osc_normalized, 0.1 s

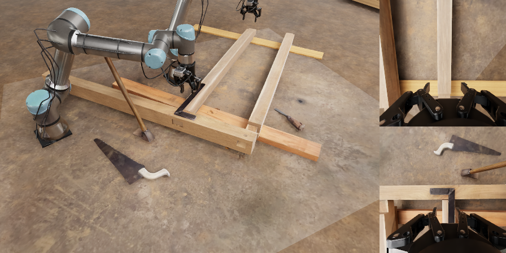R 421 162 238, 4 0 -100, -92 -40 -4, 55. L -10 1099 203, 0 2 -100, -91 -41 -1, 87. Camera 1220 -475 1023, -55 45 -71, 63 78 0

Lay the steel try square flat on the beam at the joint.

[0.000, 0.000, 0.000, 0.000, 0.000, 0.000, -0.25, 0.000, 0.000, 0.000, 0.000, 0.000, 0.000, -1.00]
